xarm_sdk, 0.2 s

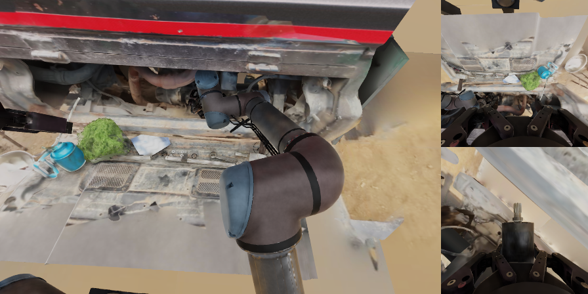R 784 87 12, 33 -2 -94, -64 73 -24, 71. L 373 370 421, 49 0 -87, 0 100 0, 88. Camera 150 1 763, 52 5 -85, 9 -100 0
right.set_servo_cartesian([783.9, 87.2, 11.9, -165.7, 12.8, -135.3])
right.set_gripper_position(688)
left.set_servo_cartesian([372.9, 370.2, 420.5, -179.9, 29.5, -179.8])
left.set_gripper_position(850)

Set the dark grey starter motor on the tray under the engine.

right.set_servo_cartesian([784.0, 86.8, 9.4, -165.7, 12.6, -135.3])
right.set_gripper_position(350)
